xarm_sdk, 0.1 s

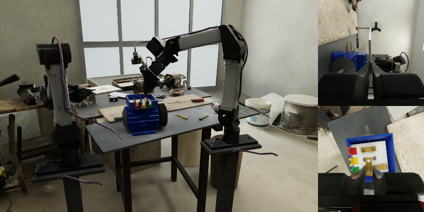R 262 -11 194, 15 68 -72, 99 -14 8, 15. L 352 221 188, 64 -77 -1, 2 1 100, 4. Camera -779 217 484, 91 -26 -32, -27 -96 0
right.set_servo_cartesian([262.3, -11.1, 193.5, 174.0, -43.8, 86.0])
right.set_gripper_position(145)
left.set_servo_cartesian([351.9, 220.9, 188.2, 90.5, 1.2, 39.5])
left.set_gripper_position(39)

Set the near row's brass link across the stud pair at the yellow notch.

right.set_servo_cartesian([259.0, -10.3, 206.2, 175.2, -45.5, 71.6])
right.set_gripper_position(0)
left.set_servo_cartesian([351.6, 220.7, 188.0, 90.6, 1.2, 39.4])
left.set_gripper_position(0)
